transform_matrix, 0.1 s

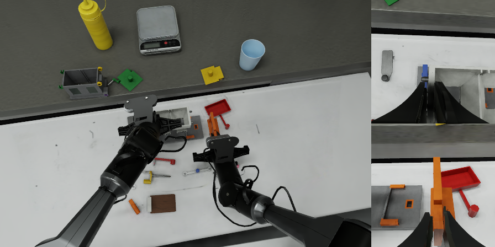R 391 -125 90, 86 0 -51, 0 -100 0, 8. L 441 55 167, 59 -5 -81, -1 -100 5, 6. Camera 161 1 794, 38 -5 -92, -14 -99 0
right matrix: 0.505 -0.003 0.863 0.391 -0.002 -1.000 -0.002 -0.125 0.863 0.000 -0.505 0.090; gripper: 0.008
left matrix: 0.810 -0.010 0.587 0.441 0.021 -0.999 -0.046 0.055 0.587 0.050 -0.808 0.167; gripper: 0.006

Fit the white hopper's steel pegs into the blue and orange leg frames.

right gripper: 0.000
left matrix: 0.819 0.007 0.574 0.447 0.009 -1.000 0.001 0.037 0.574 0.004 -0.819 0.140; gripper: 0.000
